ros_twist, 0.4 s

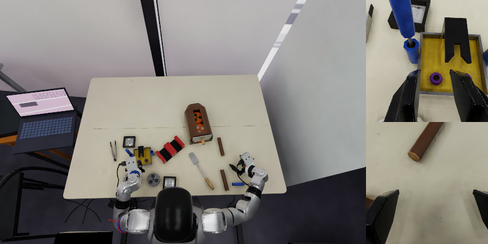R 288 -318 34, 59 51 -63, 59 -80 -9, 80. L 275 227 65, 77 16 -62, 20 -98 0, 31. Camera 29 -30 1069, 43 1 -90, 0 -100 0

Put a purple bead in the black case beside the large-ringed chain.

right_twist: {linear: {x: 0.000, y: 0.000, z: 0.000}, angular: {x: 0.00, y: 0.00, z: 0.00}}
right_gripper: {position: 0.080}
left_twist: {linear: {x: 0.003, y: -0.004, z: -0.001}, angular: {x: -0.01, y: -0.01, z: 0.00}}
left_gripper: {position: 0.030}
